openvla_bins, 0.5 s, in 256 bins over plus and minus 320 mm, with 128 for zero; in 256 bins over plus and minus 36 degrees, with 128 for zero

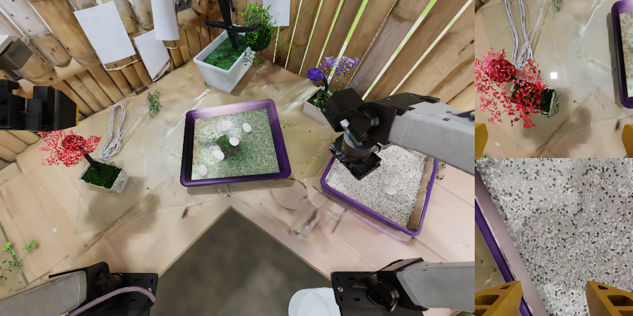R 307 10 521, 42 27 87, 49 73 -47, 46. L -333 -71 330, 2 3 100, 100 2 -2, 94. Camera 560, 0 -49 -87

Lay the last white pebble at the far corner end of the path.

161 147 128 128 167 198 126 128 128 128 128 128 128 255
